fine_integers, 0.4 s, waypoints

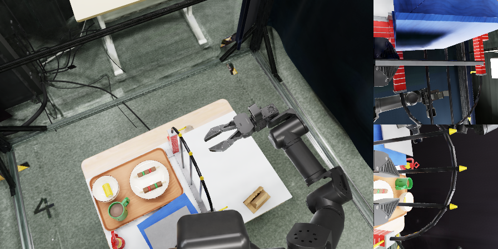R 440 -72 299, -30 92 -25, 95 31 -1, 37. L 108 82 134, 78 -63 0, -7 -8 99, 6. Camera 17 39 1359, 44 -3 -90, -11 -99 -2
44022,-7191,29890,-11243,-15446,-8654,3683,10824,8159,13422,14977,6197,7808,619

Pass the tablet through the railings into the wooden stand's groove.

44024,-6471,30432,-11207,-15549,-8627,3592,16099,9524,17302,15884,3248,9197,0
